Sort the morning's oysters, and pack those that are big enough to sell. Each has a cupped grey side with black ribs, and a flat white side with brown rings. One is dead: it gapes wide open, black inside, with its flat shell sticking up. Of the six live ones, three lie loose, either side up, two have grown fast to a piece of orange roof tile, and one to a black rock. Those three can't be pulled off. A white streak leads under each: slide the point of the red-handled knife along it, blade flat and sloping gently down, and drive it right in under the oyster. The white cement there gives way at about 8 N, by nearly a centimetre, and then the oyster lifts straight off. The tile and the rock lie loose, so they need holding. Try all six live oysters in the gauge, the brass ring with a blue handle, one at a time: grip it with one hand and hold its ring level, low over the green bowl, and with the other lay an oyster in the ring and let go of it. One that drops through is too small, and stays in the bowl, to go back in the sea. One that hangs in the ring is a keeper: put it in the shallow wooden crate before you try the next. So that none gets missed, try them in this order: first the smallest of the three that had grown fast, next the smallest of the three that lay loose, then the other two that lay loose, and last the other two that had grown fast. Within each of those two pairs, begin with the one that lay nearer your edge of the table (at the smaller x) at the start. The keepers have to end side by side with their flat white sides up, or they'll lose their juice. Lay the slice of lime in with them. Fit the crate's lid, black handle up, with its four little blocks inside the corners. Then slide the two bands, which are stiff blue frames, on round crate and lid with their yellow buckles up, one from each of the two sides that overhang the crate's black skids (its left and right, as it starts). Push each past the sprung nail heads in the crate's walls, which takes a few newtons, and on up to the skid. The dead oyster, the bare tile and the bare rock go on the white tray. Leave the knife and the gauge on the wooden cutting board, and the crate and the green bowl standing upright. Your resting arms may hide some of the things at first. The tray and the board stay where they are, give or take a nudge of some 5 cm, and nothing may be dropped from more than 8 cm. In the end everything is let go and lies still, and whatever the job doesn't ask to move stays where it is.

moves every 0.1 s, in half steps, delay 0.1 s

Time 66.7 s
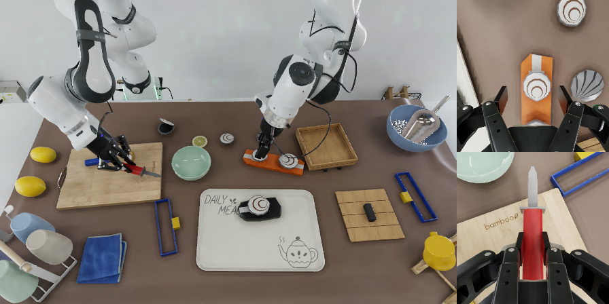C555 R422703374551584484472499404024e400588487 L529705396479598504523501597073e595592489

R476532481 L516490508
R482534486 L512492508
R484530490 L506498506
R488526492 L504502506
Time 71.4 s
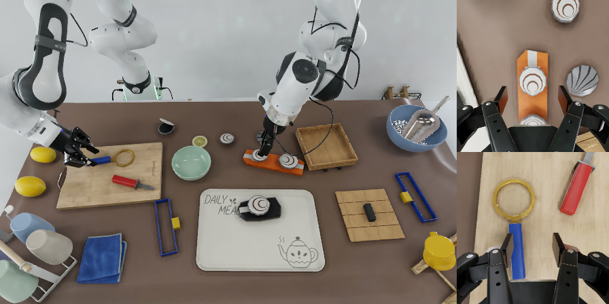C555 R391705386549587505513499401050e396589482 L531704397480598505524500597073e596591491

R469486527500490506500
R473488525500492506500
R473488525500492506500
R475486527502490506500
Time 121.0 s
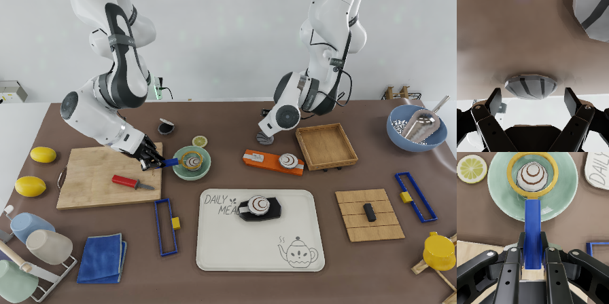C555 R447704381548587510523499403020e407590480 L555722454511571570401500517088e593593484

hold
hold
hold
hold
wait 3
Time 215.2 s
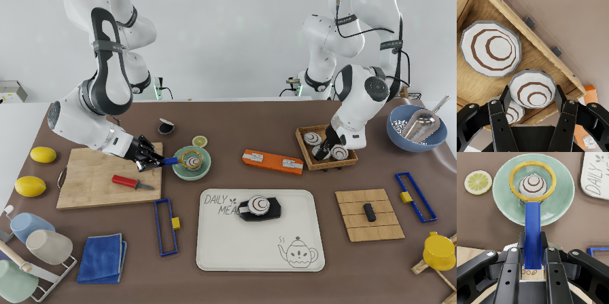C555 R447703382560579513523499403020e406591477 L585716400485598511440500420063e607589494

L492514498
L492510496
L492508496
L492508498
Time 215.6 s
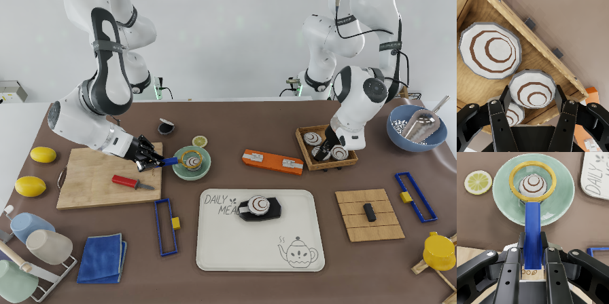C555 R447703382560579513523499403020e406591477 L585717400486598511441501420063e607590493

L492508498
L496506496
L498504496
hold
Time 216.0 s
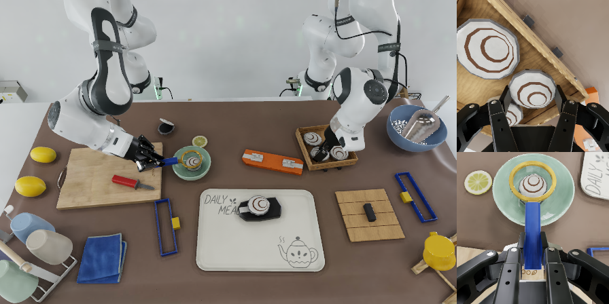C555 R447703382560579513523499403020e406591477 L584718400484598512441500419063e606590493

L500498496
L500496496
L500496498
L500496498
hold
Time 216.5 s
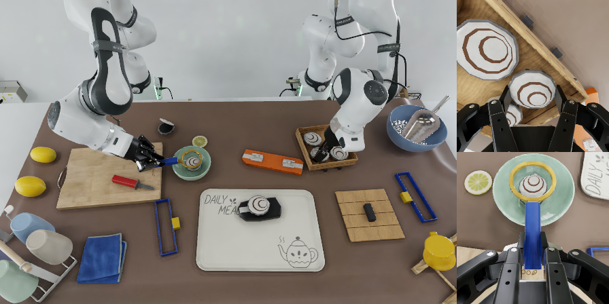C555 R447703382560579514523499403020e406591477 L584718400484598512441500419063e606590492

hold
hold
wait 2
L500500502502500500514
L500500502502500500508
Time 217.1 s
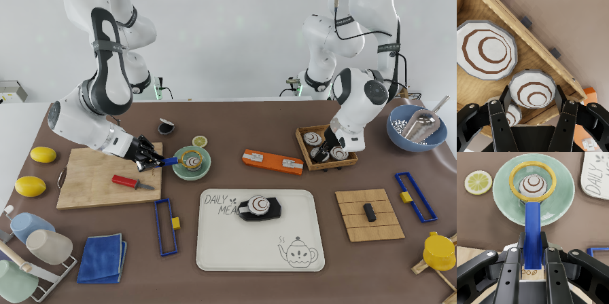C555 R447703382560579514523499403020e406591477 L584718399484598511441500419063e606590492

L500500502502500500508
hold
hold
hold
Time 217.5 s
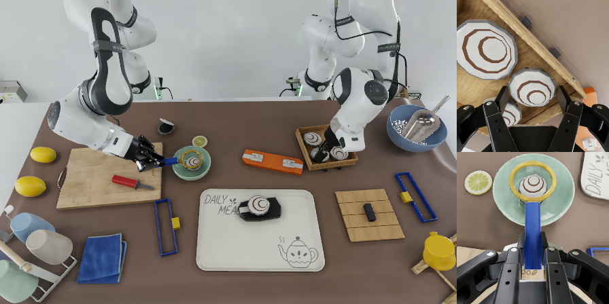C555 R447703382560579514523499403020e406591477 L584718399484598512441500419071e606590492

hold
hold
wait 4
L500480500
L500460500
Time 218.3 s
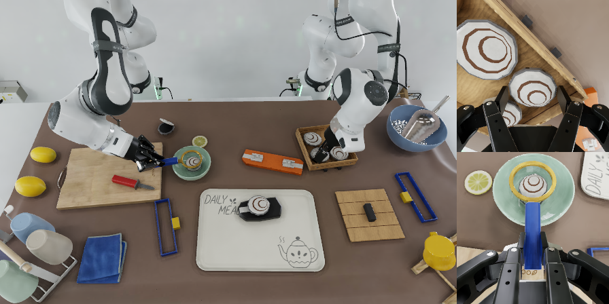C555 R447703382560579514523500403020e406591477 L584718400484598512441500419071e606590492

L490444490500498500515
L480434482498496500515
L461440469498494500514
L443448459498492498500
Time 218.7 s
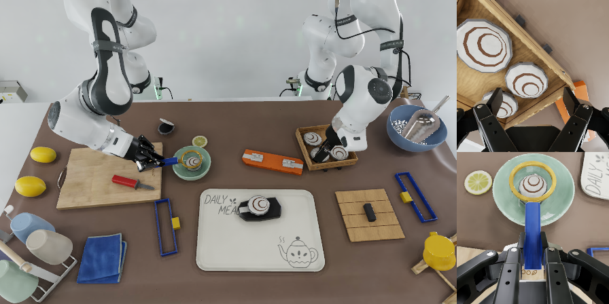C555 R447703382560579514523499403020e406591477 L582712397483598513441500419086e606590492

L431460452500490498500
L423476444500488498500
L423488436500488496500
L426498430502488494500
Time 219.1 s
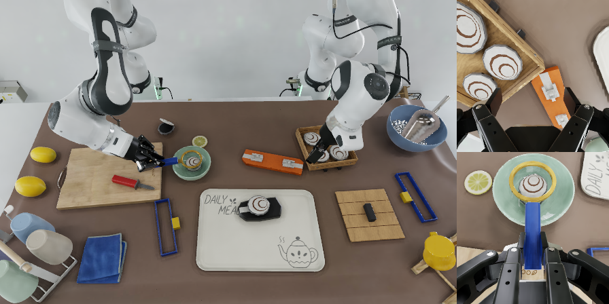C555 R447703382560579514523499403020e406591477 L571705389481598511444498417086e602591489

L443502447502490494500
L443502445502490494500
L441498443502488496500
L433494437502488498500
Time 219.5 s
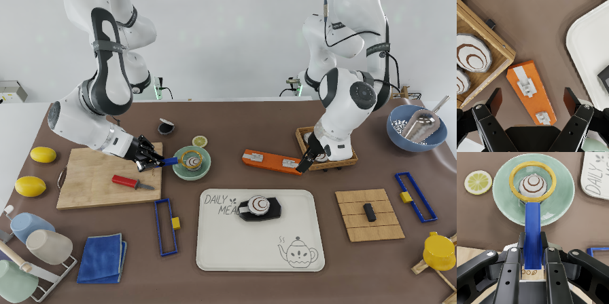C555 R447703382560579514523499403020e407591477 L563705382482598511446499416086e595593483

L447494449500490498500
L445496445500490496500
L441496443500488496500
L433494437502488498500
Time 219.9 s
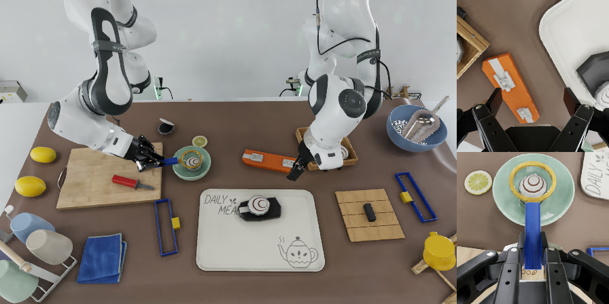C555 R447703382560579514523499403020e406591477 L554704374481598510448499415086e588597478

L447496449502490498500
L447498443502488496500
L445498439502488496500
L437496433500486498500
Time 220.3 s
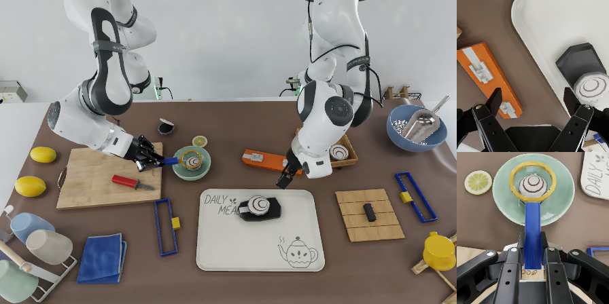C555 R447703382560579514523500403020e406591477 L545703367481598510450499413086e582602472

L453496443500488498500
L455498443500488498500
L459496445502488500500
L459494445502488500500
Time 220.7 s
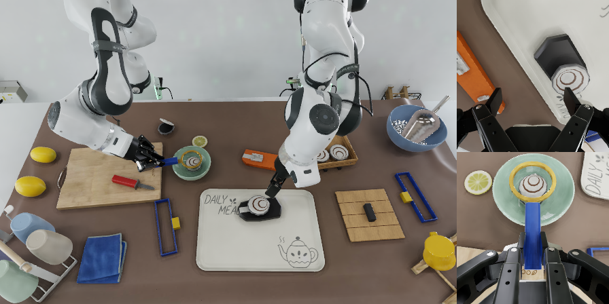C555 R447703382560579514523500403020e406591477 L536703360481598509452499412086e577608466

L467494451502488500500
L473496455502488500500
L479496462502490500500
L483496466500490500500
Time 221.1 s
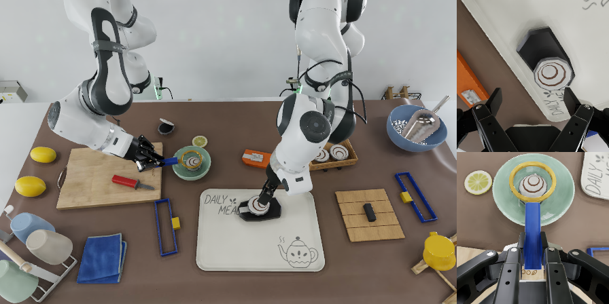C555 R447703382560579514523499403020e406591477 L530702354481598509454500411086e574613462

L487496470500490500500
L489496474500490500500
L494494480502490500500
L496494480502490500500
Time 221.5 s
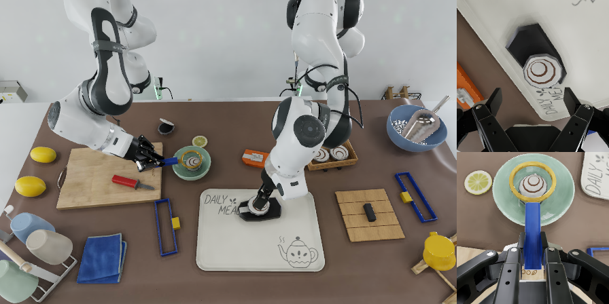C555 R447703382560579514523499403020e406591477 L526702351481598509454499411086e572617459

L496494480502490500500
L494494478502490500500
L496496480502490500500
L500496484500490500500
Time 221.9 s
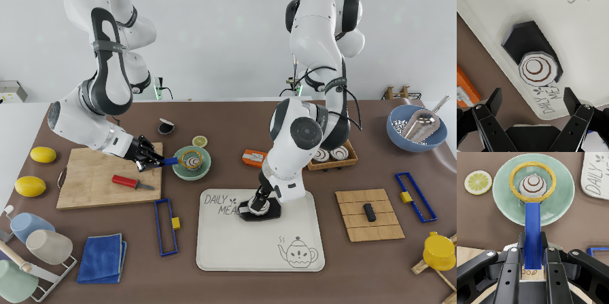C555 R447703382560579514523499403020e406591477 L524702350482598509455500411086e572618457

L504498486500490500500
L508496490500490502500
L508494490500490502500
L508494490500490502500
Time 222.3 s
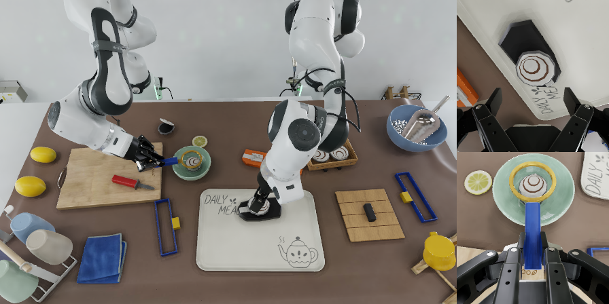C555 R447703382560579514523499403020e406591477 L524702349482598509456500410086e572619456

L506494492500492502500
L504496494
L502498498
hold
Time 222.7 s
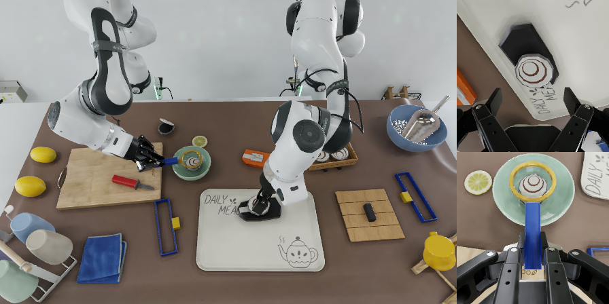C555 R447703382560579514523499403020e406591477 L525702348480598509459500409086e573619456

hold
hold
hold
hold
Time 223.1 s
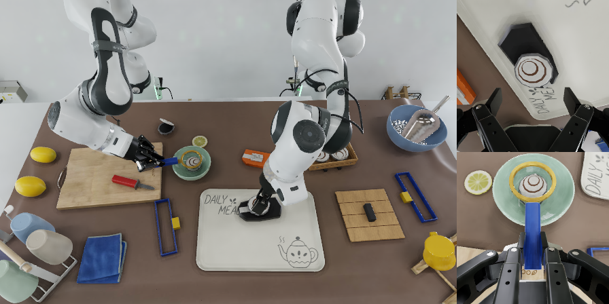C555 R447703382560579514523499403020e406591477 L525702348480598509459500409086e573619456

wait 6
L504522502
L504538502500504498500
L502542502
L502544500
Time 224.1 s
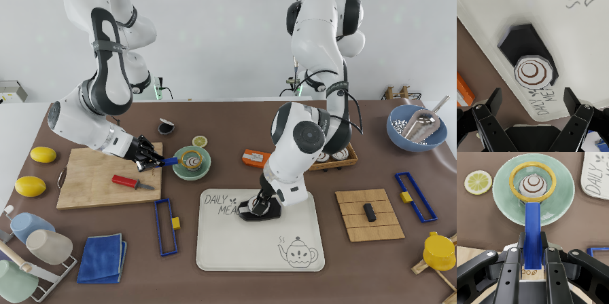C555 R447703382560579514523499403020e406591477 L525704348480598509459500409086e573619456

L502542496
L502540494
L502536492
L502534492
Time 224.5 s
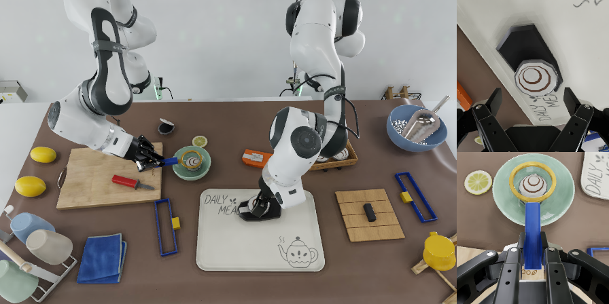C555 R447703382560579514523499403020e406591477 L525708349480598509460500408086e572620456

L502528492
L502526492
L502526492
L500526492
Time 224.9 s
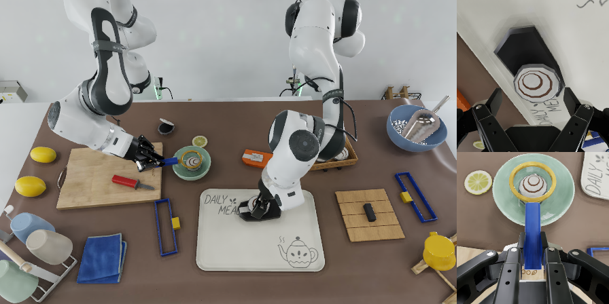C555 R447703382560579514523499403020e406591477 L525711349481598509460500408086e572620455

L500522492
L500516490
L500512490
L500510490
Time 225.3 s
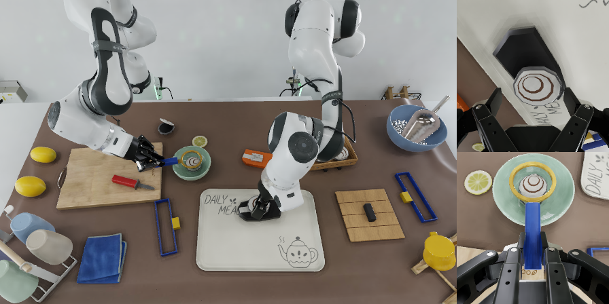C555 R447703382560579514523499403020e406591477 L525713349481598509459500409086e572621455

L500510490
L500508492
L500504492
L498498492
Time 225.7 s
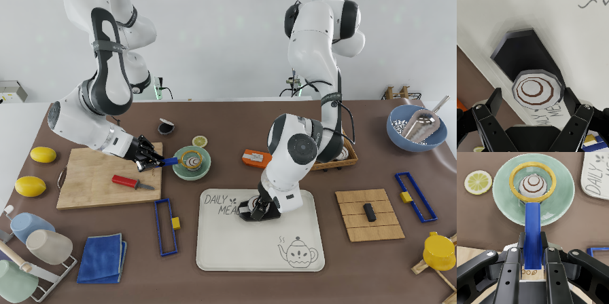C555 R447703382560579514523499403020e406591477 L526715349482598509457500410086e571621455

L498496494
L496496496
hold
hold
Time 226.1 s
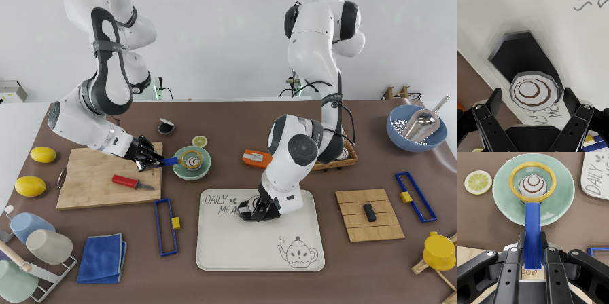C555 R447703382560579514523499403020e406591477 L525714348481598508457499410086e571622454

hold
L500500504
L500498504
L500498504
L498498504
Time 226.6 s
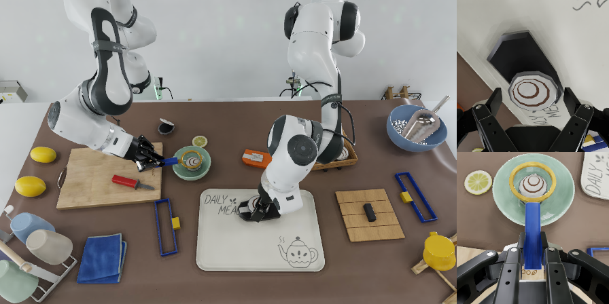C555 R447703382560579514523499403020e406591477 L525714348482598508457500410086e571622454

hold
hold
hold
hold
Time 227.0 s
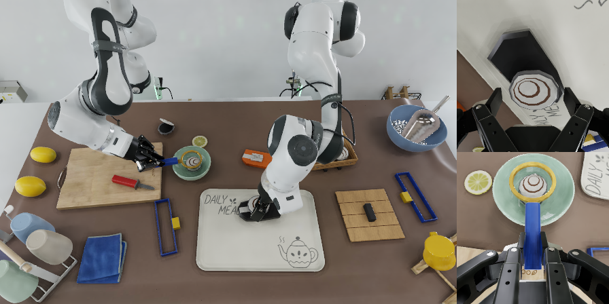C555 R447703382560579514523499403020e406591477 L525714348481598509457500410086e571622454

L500500500500500500460
L500500500500500500460
L500500500500500500460
L500500500500500500460
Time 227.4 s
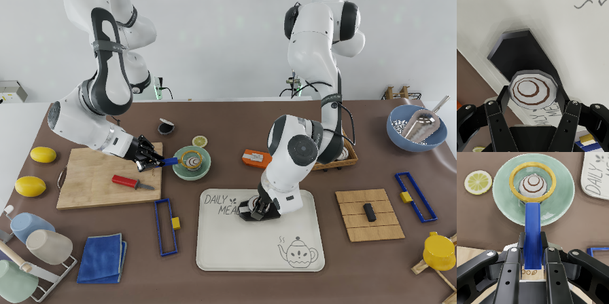C555 R447703382560579514523499403020e406591477 L525714348481598509457500410066e571622454

L502500500500500500460
L500500500500500500460
L500500500500500500460
hold
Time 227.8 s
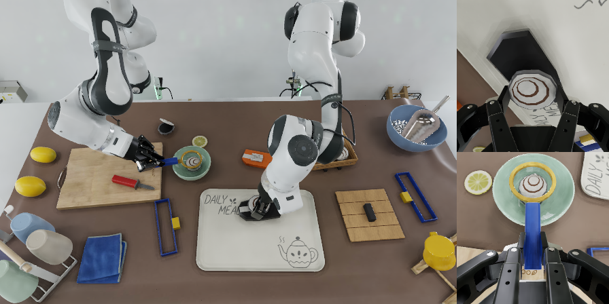C555 R447703382560579514523499403020e406591477 L525714348481598509457500410066e571622454

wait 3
L500482500
L500462502
L482446514
L467436527
L447440545
L435450557
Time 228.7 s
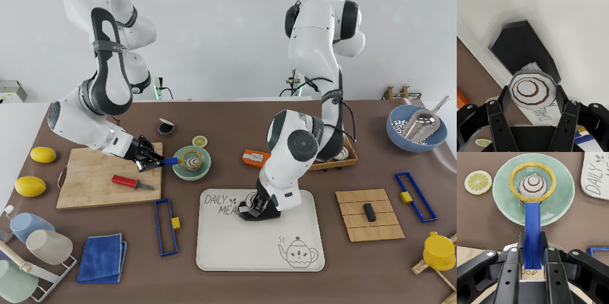C555 R447703382560579514523499403020e406591477 L521707349479597509456499410066e571621456

L431460564
L455476553500498494490
L461484557498498492490
L463486559498498492490
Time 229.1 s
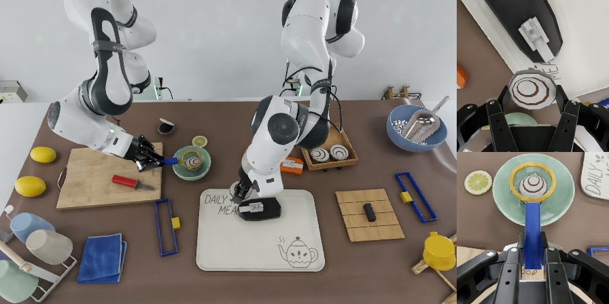C555 R447703382560579514523499403020e406591477 L509703355478597510456499410066e569619459

L455484567498498492490
L465486555498498492490
L461486555496498492490
L457488557496498494490
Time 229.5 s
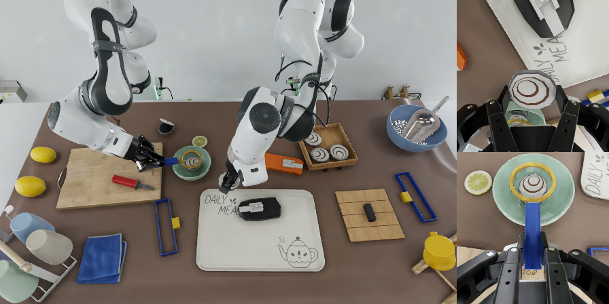C555 R447703382560579514523499403020e406591477 L501701363478597511456500410066e567617462

L449486561496498494490
L463490551494498494490
L461488551494498494490
L457490553494498494490
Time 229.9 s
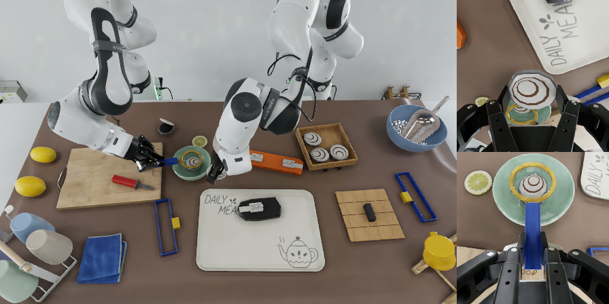C555 R447703382560579514523499403020e406591477 L491699370478597512455501411066e565616465

L449488557494496494490
L463490545492496494490
L459494547492498494490
L457496549492498494490
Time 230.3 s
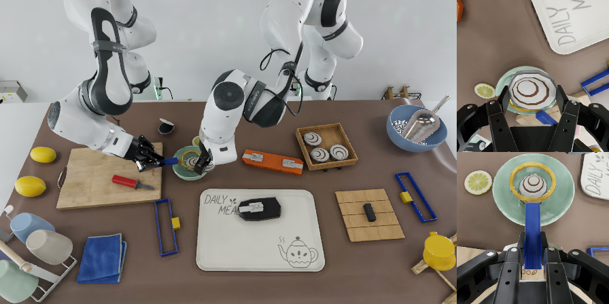C555 R447703382560579514523499403020e406591477 L481698378479597512455501411066e562616468

L455498549494498494490
L457504545492498494490
L463508537492496494490
L471512527492496496490
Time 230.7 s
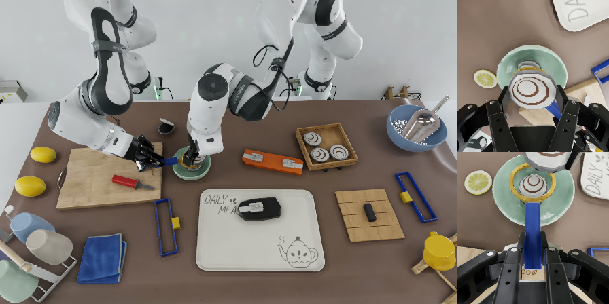C555 R447703382560579514523499403020e406591477 L474698385479597513454502411066e561616470

L486512516492496496490
L496522506492496494490
L502526502492496494490
L504530500492496494490
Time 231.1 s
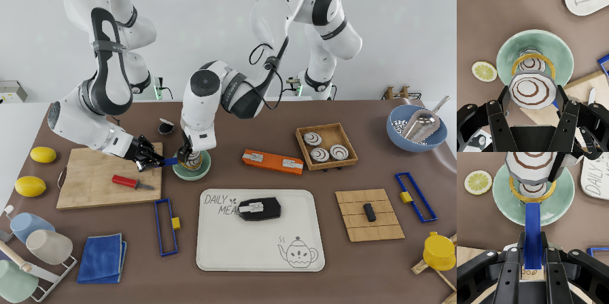C555 R447703382560579514523499403020e406591477 L470699388479597513454502411066e559616471

L504526500492498494490
L504524500492498494490
L506522498492498496490
L506518498490498496490
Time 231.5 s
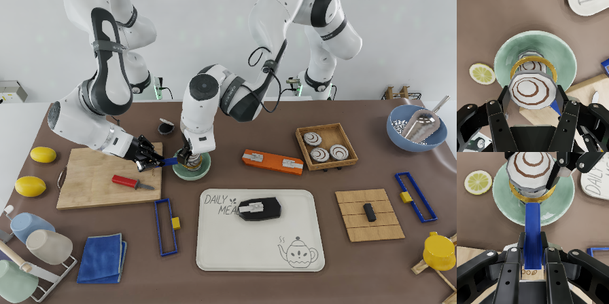C555 R447703382560579514523499403020e406591477 L469702388479597513454502411066e559617471

L508518498492498496490
L508518500492498496490
L508514500492498496490
L506512500492498496490
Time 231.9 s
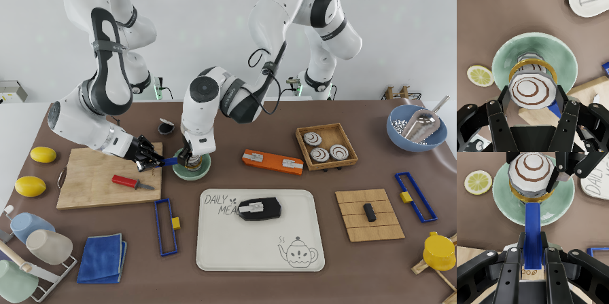C555 R447703382560579514523499403020e406591477 L469704388479597513455502411066e558617471

L506508500492498496490
L506506500492498496490
L506506498492498496490
L506506500492498496490
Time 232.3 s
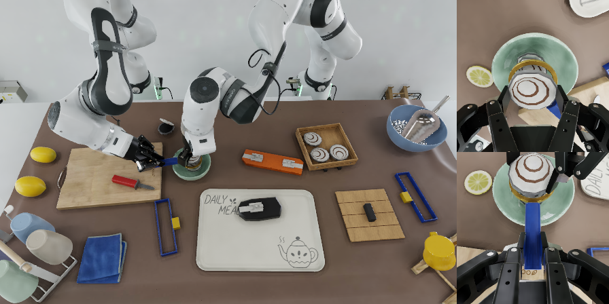C555 R447703382560579514523499403020e406591477 L469704388479597512455502411066e558617471

L506506502494498496490
L506502504
L508496504
L508492502
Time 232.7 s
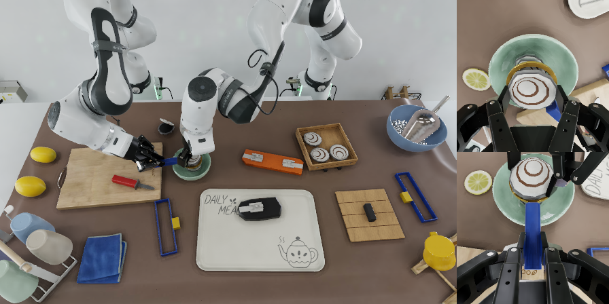C555 R447703382560579514523499403020e406591477 L469706388481598510455500410066e558617471

L508492500
L506494498
hold
hold
